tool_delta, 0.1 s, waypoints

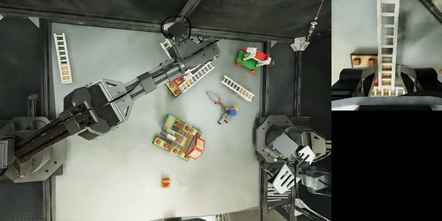R 466 517 -186, -1 100 -1, -77 -1 -64, 36. L 226 662 132, 0 100 0, 78 0 62, 31. Camera 711, 24 97 -4, 97 -24 0

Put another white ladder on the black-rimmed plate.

R501499500500500500499 L500499506500500500469
